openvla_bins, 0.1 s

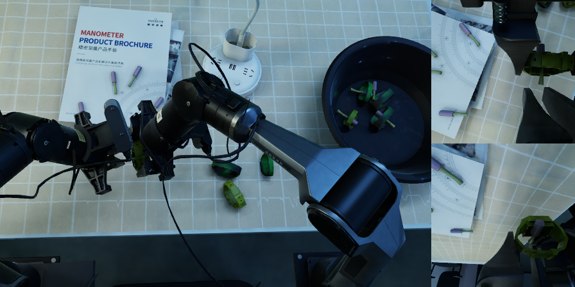R -140 23 758, -53 42 74, 32 91 -28, 61. L -185 25 753, 30 16 94, 33 91 -26, 19. Camera 851, 9 -31 -95

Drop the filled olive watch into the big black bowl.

134 127 128 127 130 128 129 123 125 129 126 117 110 48
